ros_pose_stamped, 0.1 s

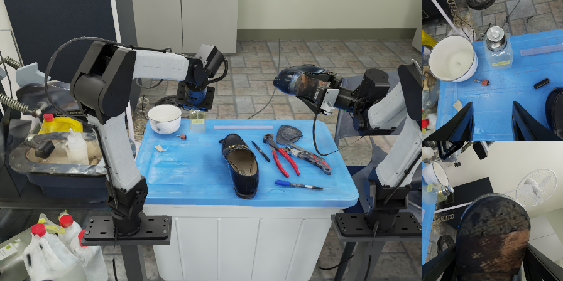R 311 -164 241, 53 84 9, 17 -21 96, 64. L 342 150 167, 68 7 -73, -8 -98 -17, 40. Camera -613 120 702, 82 -2 -57, -2 -100 0
right_pose: {position: {x: 0.3107, y: -0.1642, z: 0.2413}, orientation: {x: 0.270, y: 0.620, z: 0.729, w: 0.110}}
right_gripper: {position: 0.0644}
left_pose: {position: {x: 0.3422, y: 0.1496, z: 0.1670}, orientation: {x: -0.928, y: 0.070, z: -0.361, w: 0.063}}
left_gripper: {position: 0.0396}

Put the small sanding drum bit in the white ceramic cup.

right_pose: {position: {x: 0.3107, y: -0.1642, z: 0.2412}, orientation: {x: 0.270, y: 0.620, z: 0.728, w: 0.110}}
right_gripper: {position: 0.0243}
left_pose: {position: {x: 0.3480, y: 0.1655, z: 0.1395}, orientation: {x: -0.894, y: -0.142, z: -0.413, w: 0.104}}
left_gripper: {position: 0.0345}
